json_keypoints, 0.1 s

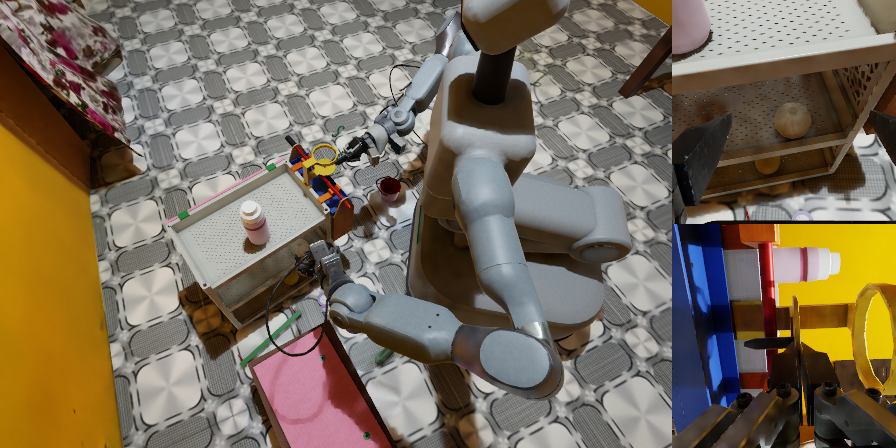R 357 -21 448, 68 74 0, -1 1 100, 3. L 365 250 398, 50 -67 -56, -80 -60 0, 87. Camera 208 707 1366, 9 -49 -87, -98 -18 0
{"right": {"points": [275.5, -109.5, 447.9, 356.7, -21.2, 436.6, 356.5, -21.0, 459.5]}, "left": {"points": [306.0, 329.9, 465.3, 322.7, 218.2, 398.3, 408.2, 282.0, 398.2]}}

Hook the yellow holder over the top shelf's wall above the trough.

{"right": {"points": [275.6, -109.6, 447.8, 356.7, -21.3, 429.0, 356.8, -21.1, 465.3]}, "left": {"points": [305.9, 330.2, 465.3, 322.1, 218.1, 398.4, 408.7, 282.6, 398.2]}}
